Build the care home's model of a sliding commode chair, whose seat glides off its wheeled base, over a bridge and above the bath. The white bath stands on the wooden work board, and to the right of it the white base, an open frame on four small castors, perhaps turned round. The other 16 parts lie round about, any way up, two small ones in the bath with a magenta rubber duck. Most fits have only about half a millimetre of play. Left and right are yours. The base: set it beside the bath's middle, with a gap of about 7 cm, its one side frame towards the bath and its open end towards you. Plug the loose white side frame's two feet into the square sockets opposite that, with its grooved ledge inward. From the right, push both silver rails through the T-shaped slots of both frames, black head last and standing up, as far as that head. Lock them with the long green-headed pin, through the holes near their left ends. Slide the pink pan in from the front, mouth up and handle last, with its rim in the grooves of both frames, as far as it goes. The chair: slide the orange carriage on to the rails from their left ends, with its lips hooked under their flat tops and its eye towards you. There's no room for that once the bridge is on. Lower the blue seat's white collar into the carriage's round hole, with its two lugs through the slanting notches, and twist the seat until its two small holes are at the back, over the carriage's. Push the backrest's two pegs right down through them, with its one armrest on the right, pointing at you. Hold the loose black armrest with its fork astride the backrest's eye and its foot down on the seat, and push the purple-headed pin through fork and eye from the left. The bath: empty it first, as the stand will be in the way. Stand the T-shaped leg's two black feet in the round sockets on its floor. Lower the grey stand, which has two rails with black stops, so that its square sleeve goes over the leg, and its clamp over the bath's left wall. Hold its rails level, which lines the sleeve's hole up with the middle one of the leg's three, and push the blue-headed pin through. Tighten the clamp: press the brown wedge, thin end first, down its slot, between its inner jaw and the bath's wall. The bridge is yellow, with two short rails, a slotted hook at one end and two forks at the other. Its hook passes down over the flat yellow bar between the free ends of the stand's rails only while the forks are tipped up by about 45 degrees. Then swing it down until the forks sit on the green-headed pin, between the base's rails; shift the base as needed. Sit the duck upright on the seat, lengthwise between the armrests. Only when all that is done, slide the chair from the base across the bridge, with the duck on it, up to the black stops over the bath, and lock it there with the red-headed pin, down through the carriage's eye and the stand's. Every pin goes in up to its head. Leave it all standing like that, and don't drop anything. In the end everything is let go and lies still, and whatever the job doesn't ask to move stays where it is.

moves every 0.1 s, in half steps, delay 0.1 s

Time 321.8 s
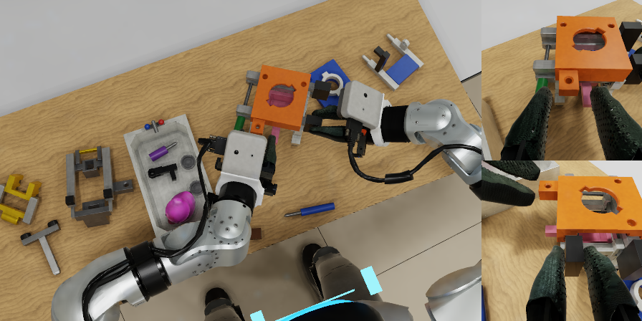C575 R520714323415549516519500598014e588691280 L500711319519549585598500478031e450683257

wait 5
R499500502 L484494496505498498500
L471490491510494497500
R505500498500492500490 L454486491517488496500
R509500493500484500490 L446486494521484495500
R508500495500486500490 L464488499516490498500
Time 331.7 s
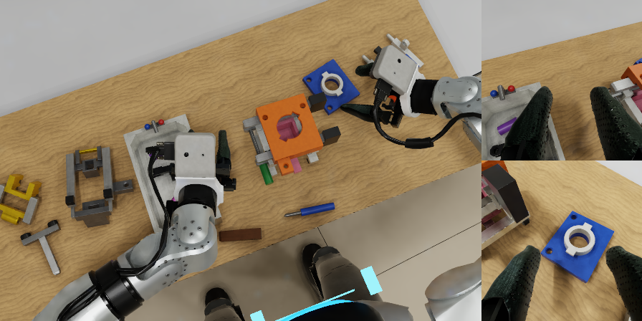C575 R536723340424557531539503592056e588683285 L483707318502549587600499498031e444681248

R502512518501508496500
R501508513501504496500
R503504508
R502502505
hold
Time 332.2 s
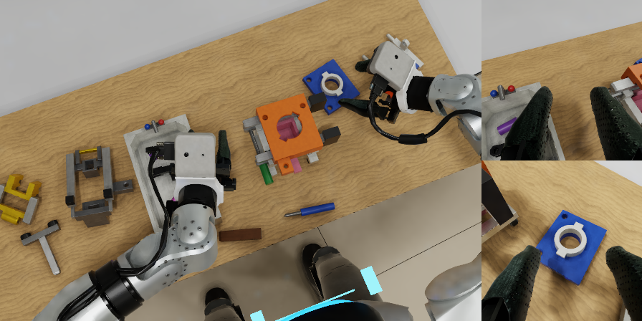C575 R536725343425558533542502591056e587684286 L483707318502549587600499498031e444681248

hold
hold
hold
hold
hold
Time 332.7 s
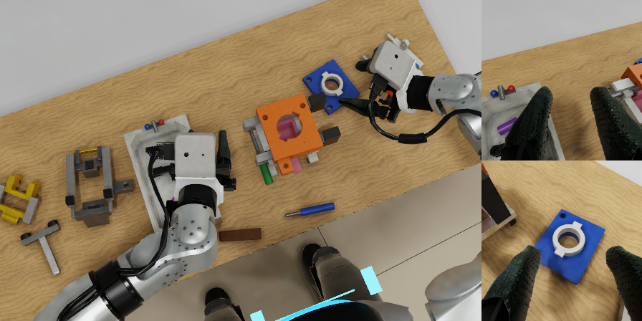C575 R536725343426558534542502591056e587684286 L483707318502549587600499498031e444681248

hold
hold
R487506506
R479512509
R482514508
R491514507
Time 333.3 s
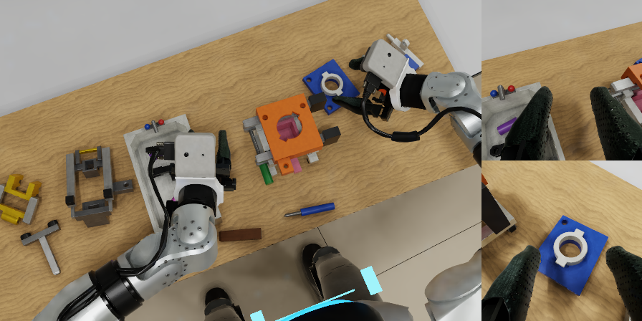C575 R534725344425557533542502591056e585686287 L483707318502549587600499498031e444681248

R492512505
R489514506
R489512506
R494510504
R494508504
